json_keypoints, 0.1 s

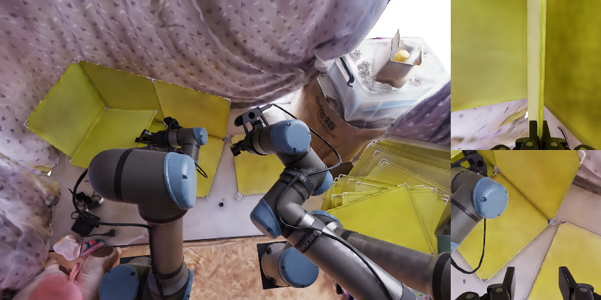R 400 -129 413, 43 21 -88, 45 -89 0, 46. L 552 291 193, 19 91 -36, -14 -34 -93, 5. Camera 64 -7 1098, 41 -8 -91, -9 -99 5
{"right": {"points": [348.6, -154.1, 518.8, 384.7, -99.2, 413.1, 414.5, -158.4, 413.3]}, "left": {"points": [528.2, 181.8, 236.9, 549.8, 286.9, 181.9, 553.2, 295.3, 204.9]}}

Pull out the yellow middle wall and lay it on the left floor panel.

{"right": {"points": [348.6, -153.9, 518.9, 384.8, -99.1, 413.1, 414.6, -158.1, 413.4]}, "left": {"points": [533.8, 178.7, 221.2, 556.7, 286.0, 171.7, 559.1, 292.3, 190.5]}}
